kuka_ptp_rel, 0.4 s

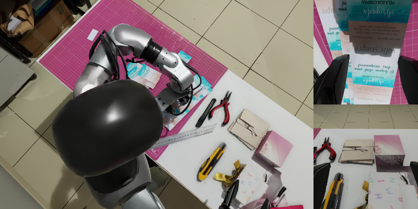R joints -8 -21 -57 -34 7 53 80, 242 -268 168, 86 42 -28, 42 -91 -7, 82. L joints -85 54 -80 -7 14 -21 -75, 246 76 50, 0 -3 -100, -12 99 -3, 49. Camera 80 -55 748, 13 21 -97, 85 -52 0

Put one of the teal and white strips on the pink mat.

L: PTP_REL {A1 -0.02, A2 1.17, A3 0.05, A4 -0.48, A5 -0.51, A6 0.75, A7 -0.15}
L: GRIP(43.0)
